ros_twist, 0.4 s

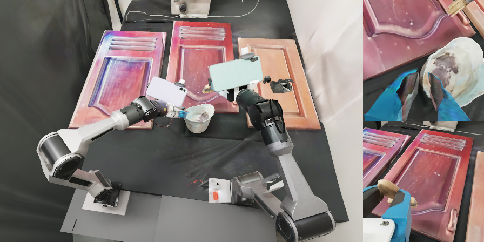R 342 -170 283, 83 20 -51, 24 -97 1, 25. L 322 -50 101, 46 -45 -76, -51 -84 19, 8. Camera -160 -35 883, 48 0 -88, -1 -100 -1

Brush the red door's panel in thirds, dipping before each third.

right_twist: {linear: {x: 0.059, y: 0.028, z: -0.096}, angular: {x: 0.01, y: -0.08, z: 0.02}}
right_gripper: {position: 0.000}
left_twist: {linear: {x: 0.000, y: 0.000, z: 0.000}, angular: {x: 0.00, y: 0.00, z: 0.00}}
left_gripper: {position: 0.006}
